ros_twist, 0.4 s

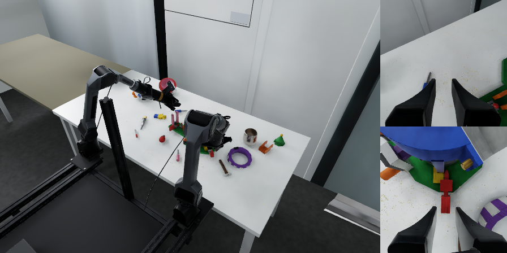R 341 -197 62, 18 21 -96, 76 -65 0, 26. L 490 142 120, 73 -32 -60, -49 -86 -13, 23. Camera -458 -636 948, 63 45 -63, 59 -81 1

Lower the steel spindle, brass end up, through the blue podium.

right_twist: {linear: {x: 0.000, y: 0.000, z: 0.000}, angular: {x: 0.00, y: 0.00, z: 0.00}}
right_gripper: {position: 0.026}
left_twist: {linear: {x: 0.025, y: 0.110, z: 0.013}, angular: {x: 0.07, y: 0.11, z: 0.41}}
left_gripper: {position: 0.042}
